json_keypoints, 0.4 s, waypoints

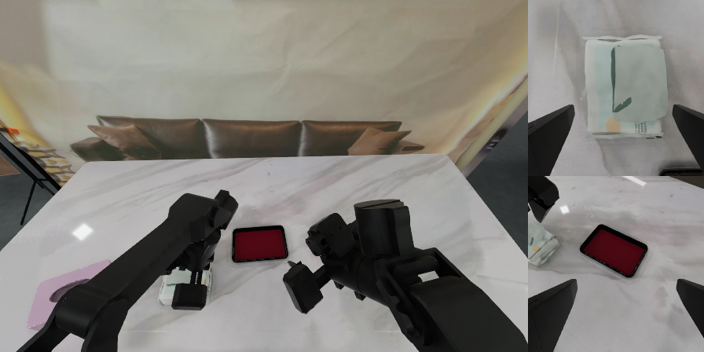R 358 -98 206, 59 41 -70, 57 -82 0, 85. L 368 168 84, -2 37 -93, 100 6 0, 86. Camera 157 -10 617, 71 0 -70, -1 -100 -1
{"right": {"points": [287.5, -147.5, 289.8, 327.6, -54.9, 206.2, 388.0, -140.9, 205.9]}, "left": {"points": [370.0, 123.8, 195.3, 420.6, 170.7, 83.8, 314.8, 164.6, 83.5]}}

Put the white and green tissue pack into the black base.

{"right": {"points": [287.5, -147.5, 289.8, 327.4, -54.5, 206.3, 388.3, -141.3, 206.1]}, "left": {"points": [368.1, 135.0, 172.0, 419.1, 181.4, 60.4, 313.5, 175.6, 59.9]}}
